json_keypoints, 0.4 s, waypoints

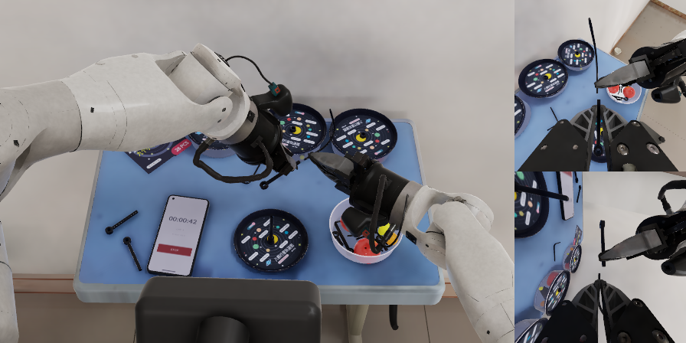R 554 -91 139, 56 83 -6, -15 17 97, 2. L 527 -45 142, 17 -53 -83, -83 -53 17, 4. Camera -142 -31 976, 62 3 -79, 5 -100 0
{"right": {"points": [486.6, -190.2, 146.2, 555.2, -92.8, 128.8, 552.0, -89.1, 149.9]}, "left": {"points": [506.2, 19.0, 241.8, 516.9, -51.4, 144.4, 537.0, -38.5, 140.3]}}

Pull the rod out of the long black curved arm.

{"right": {"points": [490.5, -195.5, 150.5, 559.2, -97.8, 135.0, 556.1, -94.5, 154.5]}, "left": {"points": [506.2, 18.8, 241.9, 518.7, -50.3, 144.1, 535.2, -39.6, 140.7]}}
